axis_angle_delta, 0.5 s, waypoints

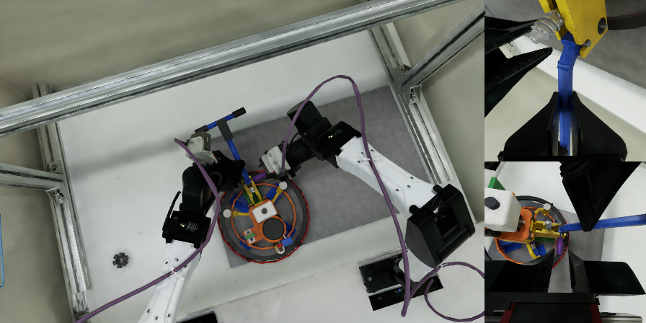R 348 -27 108, -15 85 -50, 96 24 12, 29. L 383 38 141, 63 -60 -50, 22 75 -62, 14. Camera 233 70 956, 18 -5 -98, -28 -96 0

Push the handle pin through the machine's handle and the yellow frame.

right position: 0.3 -2.1 1.8; rotation: -0.73 0.16 -0.66 3.0; gripper: 3.0
left rotation: -0.34 -0.94 0.00 0.3; gripper: 0.0
